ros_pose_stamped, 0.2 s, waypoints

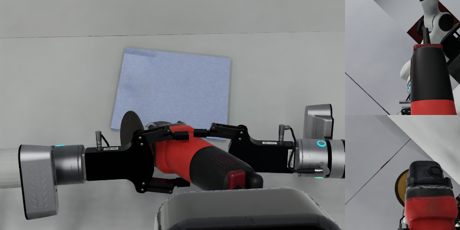R 304 -2 239, 9 99 -6, -69 2 -72, 60. L 288 33 259, 5 -100 -4, -70 0 -72, 63. Camera -22 52 922, 50 -1 -87, -3 -100 0
right_pose: {position: {x: 0.3038, y: -0.0017, z: 0.2390}, orientation: {x: -0.663, y: 0.304, z: 0.225, w: 0.646}}
right_gripper: {position: 0.0604}
left_pose: {position: {x: 0.2876, y: 0.0325, z: 0.2594}, orientation: {x: 0.287, y: -0.662, z: 0.648, w: 0.243}}
left_gripper: {position: 0.0632}

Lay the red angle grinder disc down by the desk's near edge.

right_pose: {position: {x: 0.3033, y: -0.0011, z: 0.2409}, orientation: {x: -0.663, y: 0.301, z: 0.227, w: 0.647}}
right_gripper: {position: 0.0200}
left_pose: {position: {x: 0.2861, y: 0.0424, z: 0.2579}, orientation: {x: 0.288, y: -0.665, z: 0.646, w: 0.241}}
